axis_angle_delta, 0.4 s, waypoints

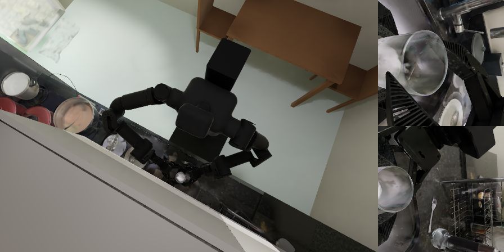R 352 56 140, 15 84 -53, 99 -17 0, 67. L 362 32 72, 60 -60 -53, -71 -71 0, 72. Camera 280 71 1357, -22 -12 -97, -47 88 0

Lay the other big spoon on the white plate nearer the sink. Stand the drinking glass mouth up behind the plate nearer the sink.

right rotation: -0.10 0.12 0.99 0.1; gripper: 2.6
left rotation: -0.82 -0.57 0.07 0.1; gripper: 9.5
